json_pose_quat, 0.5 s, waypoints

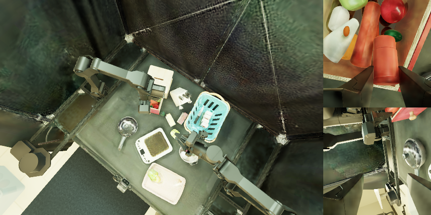R 25 -83 223, -5 96 -26, -18 -27 -95, 45. L 99 170 114, -8 -3 -100, -82 -57 8, 22. Camera -68 -57 971, 22 15 -96, 58 -82 0
{"right": {"position": [0.025, -0.083, 0.223], "rotation": [0.603, -0.792, 0.058, 0.074], "gripper": 0.045}, "left": {"position": [0.099, 0.170, 0.114], "rotation": [0.031, 0.886, -0.462, -0.031], "gripper": 0.022}}

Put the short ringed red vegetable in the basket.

{"right": {"position": [0.025, -0.083, 0.222], "rotation": [0.600, -0.794, 0.057, 0.076], "gripper": 0.046}, "left": {"position": [0.082, 0.139, 0.176], "rotation": [0.138, 0.848, -0.508, 0.063], "gripper": 0.016}}
